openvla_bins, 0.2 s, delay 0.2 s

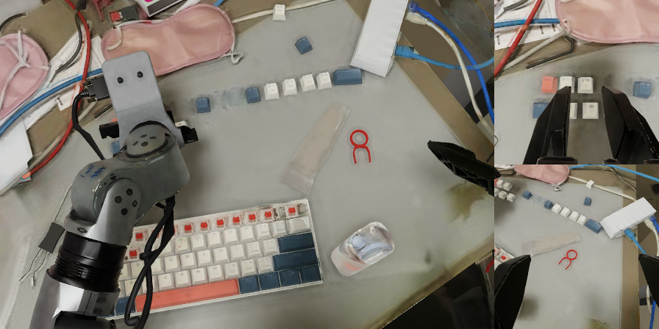R 212 -43 563, -56 -39 73, 74 -63 24, 82. L -118 -62 703, -18 -39 90, 96 -28 7, 24. Camera 715, 0 -29 -96

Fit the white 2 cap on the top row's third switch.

128 128 128 128 128 128 255 128 128 131 126 129 128 75
